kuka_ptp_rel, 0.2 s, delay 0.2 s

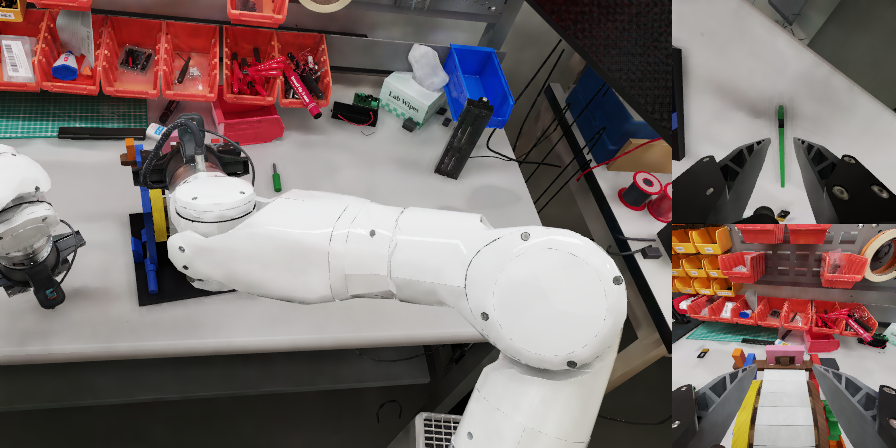R joints 47 -78 -34 -106 155 -6 -46, 552 94 230, 83 26 -50, 30 -95 0, 65. L joints -60 -54 77 -111 -15 -8 -48, 428 298 48, 19 16 -97, -63 78 0, 26. Camera -15 -8 858, 60 -15 -79, 0 -98 18

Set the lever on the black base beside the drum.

R: GRIP(64.2)
L: PTP_REL {A1 1.43, A2 -0.80, A3 -0.39, A4 1.04, A5 -0.05, A6 -0.02, A7 -0.04}
L: GRIP(25.4)
